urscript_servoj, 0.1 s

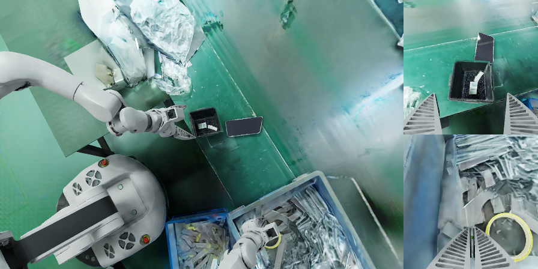R joints 53 -38 -148 -60 139 -29 -9, 700 -397 41, 44 -5 -90, -9 -100 1, 5. L joints -43 49 105 -105 -127 29 47, 641 103 135, 54 -14 -83, -26 -97 0, 119. Camera 570 -110 1247, 8 13 -99, 86 -51 1
servoj([0.9322, -0.6597, -2.5763, -1.0509, 2.4208, -0.5077, -0.1580]) # right
rq_move(245) # right
servoj([-0.7496, 0.8528, 1.8321, -1.8340, -2.2110, 0.5097, 0.8246]) # left
rq_move(3) # left

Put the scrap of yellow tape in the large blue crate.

servoj([0.9298, -0.6589, -2.5733, -1.0523, 2.4211, -0.5034, -0.1550]) # right
rq_move(249) # right
rq_move(0) # left
